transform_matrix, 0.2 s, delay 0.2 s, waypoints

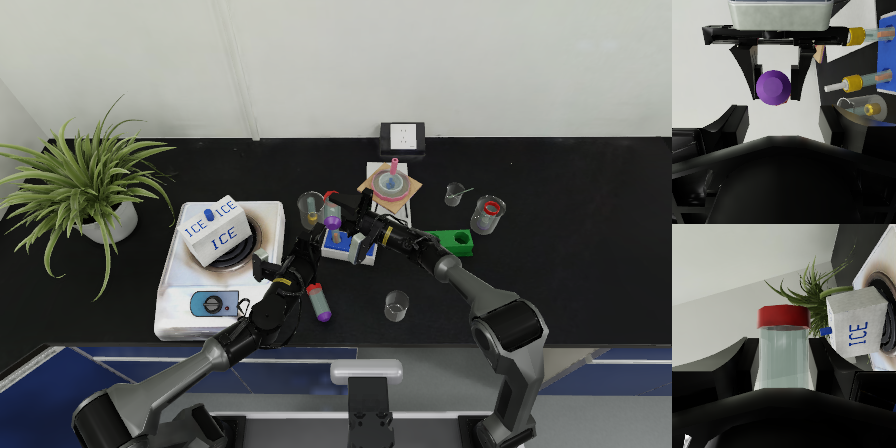R 432 36 279, 49 87 4, -21 16 -96, 38. L 330 69 294, 90 -37 -23, -19 14 -97, 61. Camera -117 17 998, 57 1 -82, 0 -100 -2
right matrix: 0.847 -0.212 0.488 0.432 -0.463 0.160 0.872 0.036 -0.263 -0.964 0.037 0.279; gripper: 0.038
left matrix: -0.395 -0.193 0.898 0.330 -0.917 0.143 -0.373 0.069 -0.057 -0.971 -0.233 0.294; gripper: 0.061

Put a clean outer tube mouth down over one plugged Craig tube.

right matrix: 0.870 -0.152 0.469 0.425 -0.448 0.154 0.880 0.049 -0.206 -0.976 0.066 0.289; gripper: 0.000
left matrix: -0.394 -0.166 0.904 0.331 -0.917 0.146 -0.372 0.069 -0.071 -0.975 -0.209 0.301; gripper: 0.062
